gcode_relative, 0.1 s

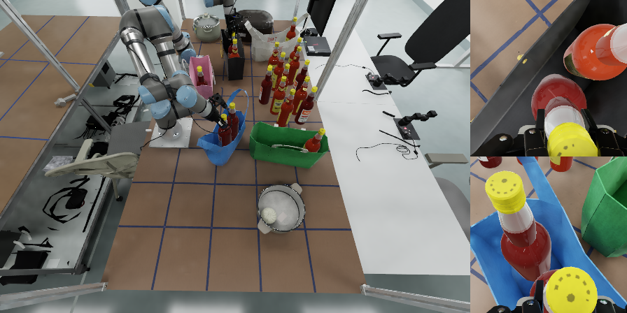R 363 -468 232, 45 28 -85, 54 -84 1, 37. L 390 333 237, 13 -11 -99, -66 -75 0, 37. Camera 425 -1127 1007, 0 50 -86, 100 2 1

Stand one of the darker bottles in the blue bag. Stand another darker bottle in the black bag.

T1 G91 G1 X-0.2 Y-0.3 Z-0.2 A0.0 B0.0 C0.0 S0.0
T2 G91 G1 X0.0 Y0.0 Z0.0 A0.0 B0.0 C0.0 S0.5
